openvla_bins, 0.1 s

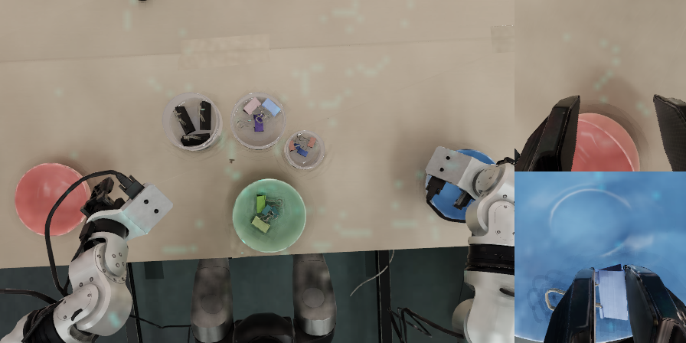R 373 22 672, 22 2 98, 48 -87 -9, 16. L -220 32 607, -15 -49 86, 49 71 50, 44. Camera 722, -1 2 -100

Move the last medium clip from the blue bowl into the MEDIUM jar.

125 128 120 128 128 127 0 127 129 130 127 127 127 140
